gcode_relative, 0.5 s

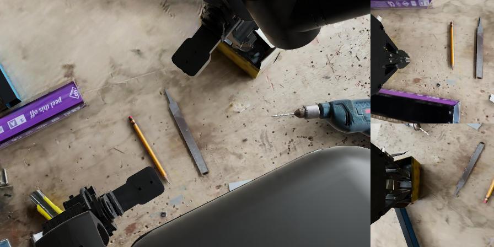R 427 -194 71, 7 -10 -99, 91 42 2, 26. L 232 167 24, 12 2 -99, -99 -10 -12, 1. Camera 162 20 898, 17 -8 -98, -41 -91 0

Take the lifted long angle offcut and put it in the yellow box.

T1 G91 G1 X-3.7 Y6.7 Z24.6 A-0.1 B0.2 C0.1 S27.6
T2 G91 G1 X0.4 Y-3.3 Z18.1 A-0.2 B-0.1 C-0.2 S0.0
